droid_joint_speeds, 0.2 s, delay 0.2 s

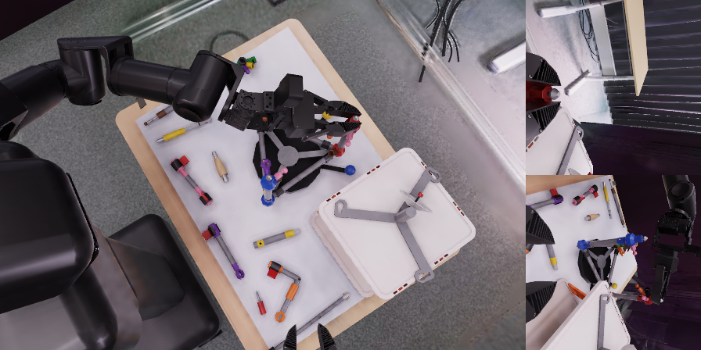R joints -51 -118 88 -128 -61 -21 37, 297 -303 272, 44 77 -46, 87 -49 0, 39. L joints -40 32 -48 -106 53 29 22, 606 -7 255, 83 -51 -25, -52 -85 1, 17. Camera 270 -193 1102, 13 21 -97, 85 -53 0

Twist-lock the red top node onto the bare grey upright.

[0.00, 0.00, 0.00, 0.00, 0.00, 0.00, 0.00, 0.58, -0.18, 0.08, 0.00, 0.38, -0.18, -0.13, -1.08, 1.00]
